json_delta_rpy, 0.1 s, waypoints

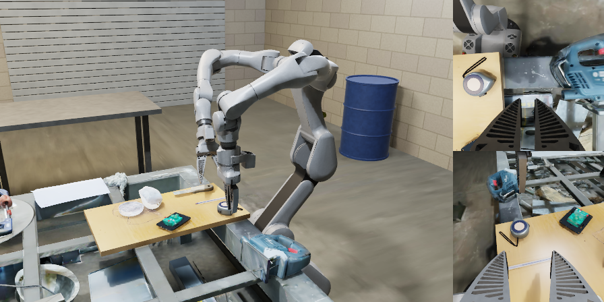R 465 123 99, 10 66 -75, 99 -15 0, 86. L 476 381 95, -5 0 -100, -5 100 0, 25. Camera 984 1676 823, -33 -88 -34, -94 35 0

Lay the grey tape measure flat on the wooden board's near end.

{"right": {"position": {"x": 0.7, "y": -1.2, "z": 0.8}, "rotation": {"roll": 0.0, "pitch": -0.2, "yaw": -0.3}, "grip": 0.73}, "left": {"position": {"x": -0.1, "y": -0.2, "z": 0.1}, "rotation": {"roll": 0.0, "pitch": 0.0, "yaw": 0.7}, "grip": 0.22}}
